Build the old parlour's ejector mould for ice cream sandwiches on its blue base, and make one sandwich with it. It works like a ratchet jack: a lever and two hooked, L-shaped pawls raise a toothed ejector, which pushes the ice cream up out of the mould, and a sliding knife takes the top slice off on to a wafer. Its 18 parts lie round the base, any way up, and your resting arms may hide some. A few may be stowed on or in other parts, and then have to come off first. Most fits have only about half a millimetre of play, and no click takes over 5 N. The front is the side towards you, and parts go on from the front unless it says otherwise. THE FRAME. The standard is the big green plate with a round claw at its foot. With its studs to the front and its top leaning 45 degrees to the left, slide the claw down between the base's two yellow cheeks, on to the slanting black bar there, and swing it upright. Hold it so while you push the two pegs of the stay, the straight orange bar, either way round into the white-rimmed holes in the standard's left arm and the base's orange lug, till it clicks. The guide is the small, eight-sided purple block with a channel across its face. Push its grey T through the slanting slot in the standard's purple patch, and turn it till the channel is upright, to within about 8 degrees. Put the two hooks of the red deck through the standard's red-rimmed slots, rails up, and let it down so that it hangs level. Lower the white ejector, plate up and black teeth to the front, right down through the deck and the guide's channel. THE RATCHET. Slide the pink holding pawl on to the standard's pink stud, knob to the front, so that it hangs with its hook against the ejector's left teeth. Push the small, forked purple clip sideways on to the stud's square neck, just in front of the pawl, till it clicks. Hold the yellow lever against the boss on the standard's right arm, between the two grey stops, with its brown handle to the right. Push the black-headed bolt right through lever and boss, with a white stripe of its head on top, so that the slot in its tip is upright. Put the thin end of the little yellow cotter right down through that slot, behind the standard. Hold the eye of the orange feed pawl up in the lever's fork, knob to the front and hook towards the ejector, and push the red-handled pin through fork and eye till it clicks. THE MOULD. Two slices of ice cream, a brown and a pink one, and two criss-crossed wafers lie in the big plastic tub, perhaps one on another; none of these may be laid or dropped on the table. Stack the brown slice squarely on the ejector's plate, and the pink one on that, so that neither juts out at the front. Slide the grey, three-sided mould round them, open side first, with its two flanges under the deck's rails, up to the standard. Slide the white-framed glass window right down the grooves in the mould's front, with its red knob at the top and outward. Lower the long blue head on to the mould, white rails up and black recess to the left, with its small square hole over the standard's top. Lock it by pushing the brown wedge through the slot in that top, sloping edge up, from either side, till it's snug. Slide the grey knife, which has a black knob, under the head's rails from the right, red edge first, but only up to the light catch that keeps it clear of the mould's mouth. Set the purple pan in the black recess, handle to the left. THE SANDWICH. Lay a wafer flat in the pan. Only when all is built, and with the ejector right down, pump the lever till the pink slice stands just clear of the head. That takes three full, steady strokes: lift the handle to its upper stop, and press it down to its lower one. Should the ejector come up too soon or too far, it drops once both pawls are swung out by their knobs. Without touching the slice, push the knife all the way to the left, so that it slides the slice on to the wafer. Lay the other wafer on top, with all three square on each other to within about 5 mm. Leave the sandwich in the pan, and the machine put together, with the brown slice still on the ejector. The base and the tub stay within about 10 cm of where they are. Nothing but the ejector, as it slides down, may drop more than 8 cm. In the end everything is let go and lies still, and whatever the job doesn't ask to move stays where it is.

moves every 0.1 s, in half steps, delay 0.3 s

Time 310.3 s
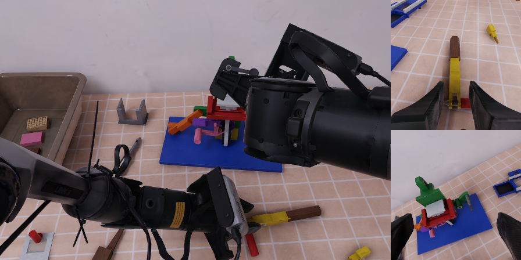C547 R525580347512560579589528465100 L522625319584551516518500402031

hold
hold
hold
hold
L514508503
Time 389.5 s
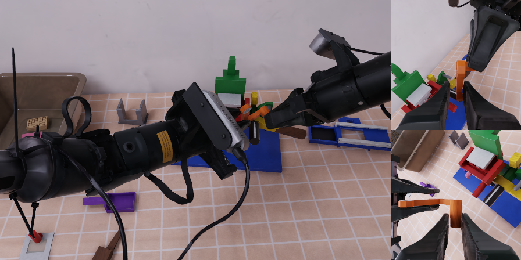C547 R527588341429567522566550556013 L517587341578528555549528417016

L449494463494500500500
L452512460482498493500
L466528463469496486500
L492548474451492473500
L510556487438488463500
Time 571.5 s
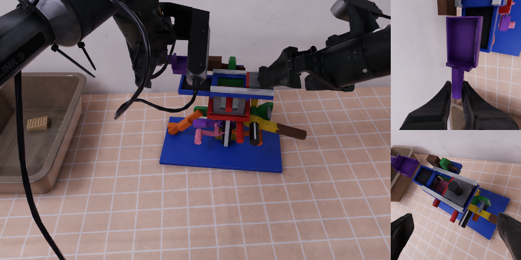C547 R534580354442568546581541541100 L483579368501584554491554416013

L500492508506500497490
L500480508507498496490
L497480506506498497490
L499480507506498497490
L497480506506498497490
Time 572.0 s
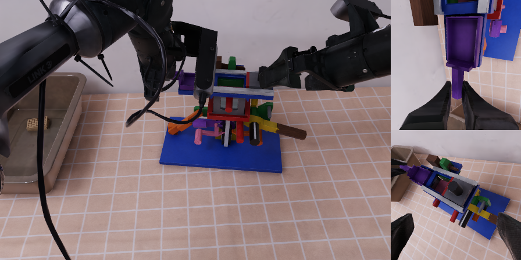C547 R534580354442568546581541541100 L485586368500586550488550414013

L497480506506498497490
L497482506504498496490
L499484504504498496490
L501486501
L500488503
L499492501
L499496501
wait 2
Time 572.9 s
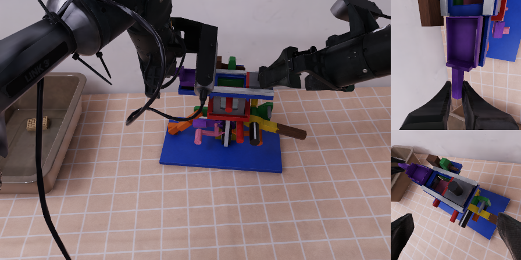C547 R534580354442568546581541541100 L485584369501586552489552415013

hold
L499502501
L499504501
L499506501
L499508501
L499512501
L497516500
L497518500
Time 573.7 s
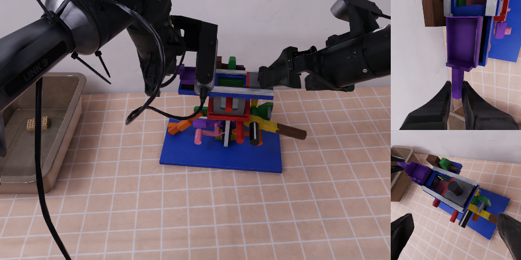C547 R534580354442568546581541541100 L486583369502585553490553416013

L497518497
L497518497
L497518497
L499516499
L499516499
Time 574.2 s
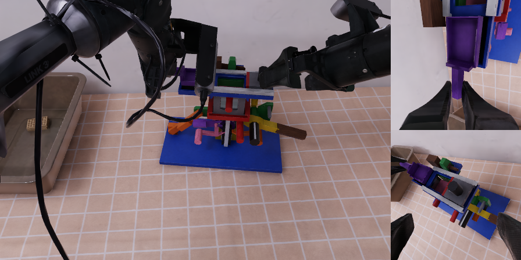C547 R534580354442568546581541541100 L486585369502585553490553416013

L499512499
L499512499
L499512499
L499510499
L497512497
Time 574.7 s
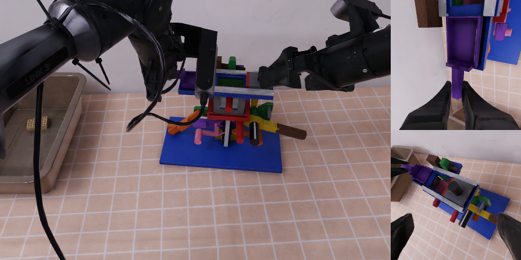C547 R534580354442568546581541541100 L486586369503585553490553416013

L497512497
L499510499
L499508499
L500504500
L500504500
L500504500
hold
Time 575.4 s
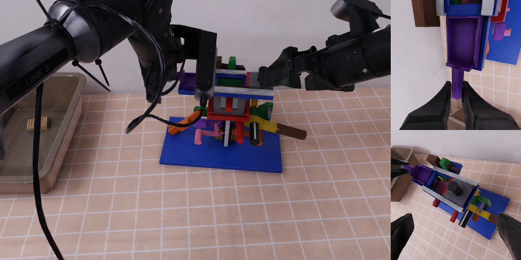C547 R534580354442568546581541541100 L486587369502585552490552415013

hold
hold
hold
L500502500
L501504499
L501504499500500500514
L501502499500500500507
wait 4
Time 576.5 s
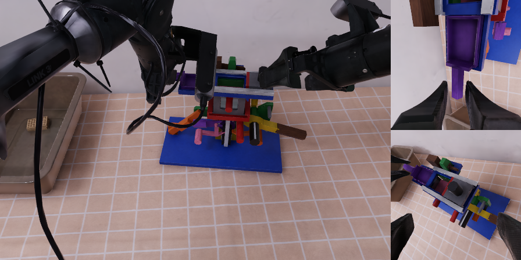C547 R534580354442568546581541541100 L485587369502585552490552415021

hold
hold
hold
L500492497
L501486493
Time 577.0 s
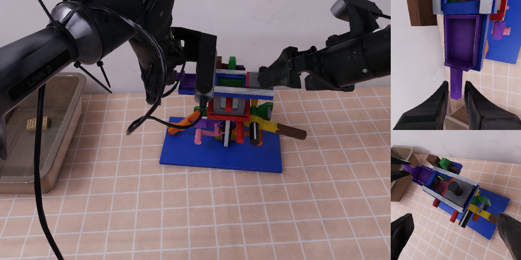C547 R534580354442568546581541541100 L485588369502585552490552415020

L496464484501498496500
L487442476503494494500
L470428484506482483500
L455424497510470473500
L433436521514456460500
L413448540519446453500
L401472553519438448540
L394492557516434445540
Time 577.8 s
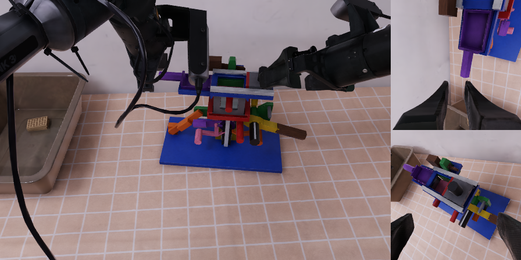C547 R534580354442568546581541541100 L481577368504583556503556417020

L385520554513432445526
L379540552510432445506
L375548542509432446500
L371550537510432445500
L374560526507432448500
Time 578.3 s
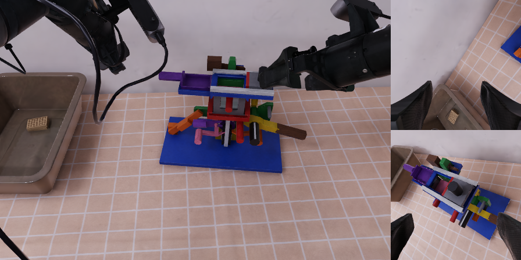C547 R534580354442568546581541541100 L459577378502575566556554437060

L375568519507436451500
L391576509503442458500
L404580502500450463500
L424576497499460470500
L436570493497466475500
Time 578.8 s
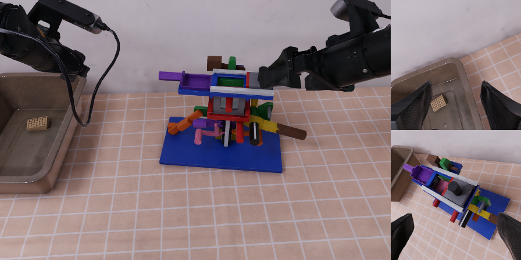C547 R534580354442568546581541541100 L433590383494573568592530476060

L445564490497470480500
L449558488499472482500
L449558486497472483500
L449556486497472483500
L449558483497472483500
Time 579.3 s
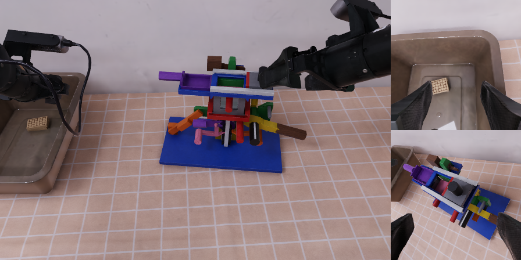C547 R534580354442568546581541541100 L419606380490576564599512501060

L449558480497472483500
L465538487500480489500
L480518494501488493500
L492500500
L494496503
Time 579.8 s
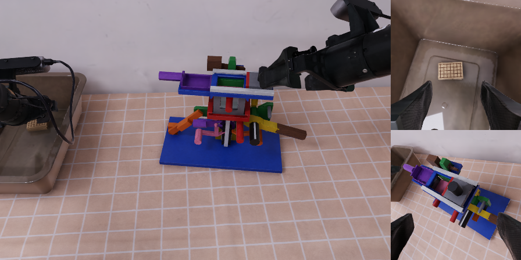C547 R534580354442568546581541541100 L409618376486580559598503519060

L494496503
L494496503
L496496501
L496498501
hold
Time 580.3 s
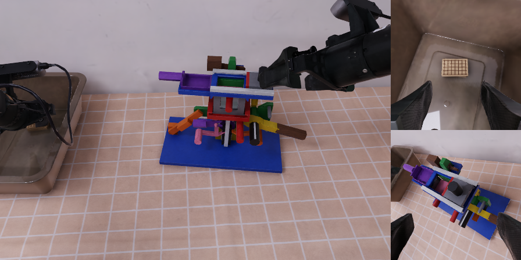C547 R534580354442568546581541541100 L408620375486580559597501522060

hold
hold
hold
L499510510
L496522521
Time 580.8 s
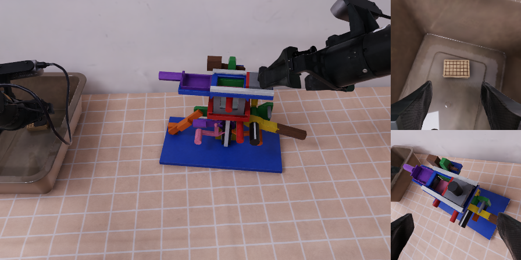C547 R534580354442568546581541541100 L408620376486579559597500523060

L494530528
L494528528
L494522523
L494516520
L496508516
L496506516
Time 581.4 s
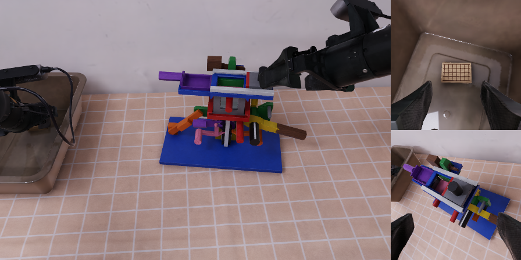C547 R534580354442568546581541541100 L407625379486580558597500523060

L496506516
L497508517
L497510517
L497508514
L499502510
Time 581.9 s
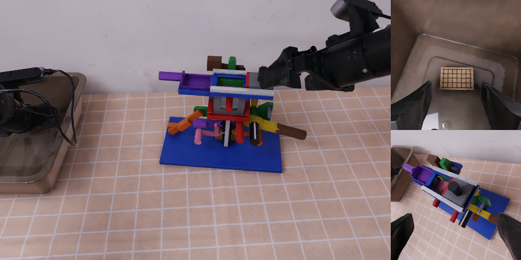C547 R534580354442568546581541541100 L406628381486580558597500523060

L499498507
L499496507
L500496506
L500496506
L500498503
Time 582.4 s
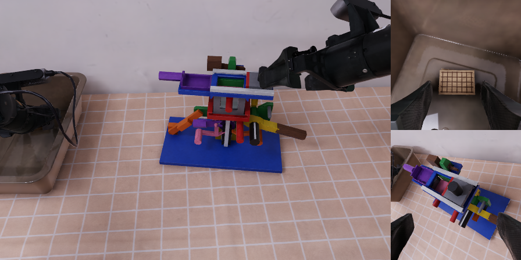C547 R534580354442568546581541541100 L406629382486580558597500523060

hold
hold
hold
L500500500500500500480
L500500500500500500480
L500500500500500500491
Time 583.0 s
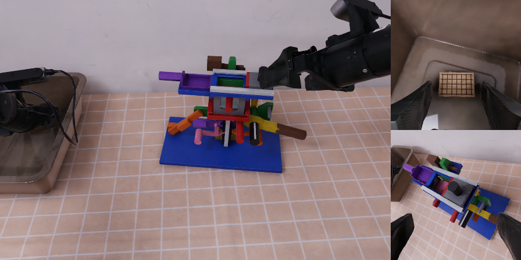C547 R534580354442568546581541541100 L406629383486580559597500523060

hold
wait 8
R501512493497496506500 L500488500
R503526486497492511500 L500476500
R511538480500492523500 L504446504501502501500
R516546476501492533500 L510418507
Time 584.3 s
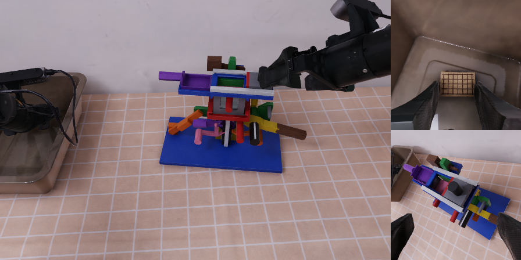C547 R534580354442567546581541542100 L406629383486580559597500523043

R528538486511498537500 L524396519507504501500
R537526497518504538500 L539390529510508501500
R525514500514504526500 L561392533513512501500
R510506499508502514500 L578398536514514503500
R496502496503498506500 L602414526508516503500
